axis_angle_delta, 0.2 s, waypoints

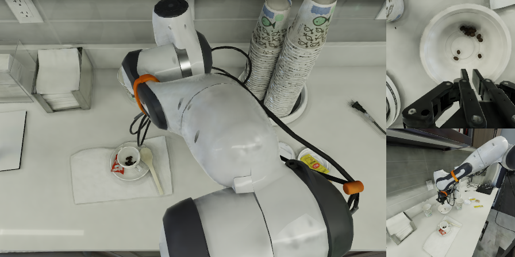R 695 270 94, 1 -3 -100, -2 100 -3, 15. Camera 204 157 893, 44 7 -89, 14 -99 -1

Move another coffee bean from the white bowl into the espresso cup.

position: 1.0 0.1 -0.6; rotation: 0.82 0.34 0.46 1.3; gripper: 1.5
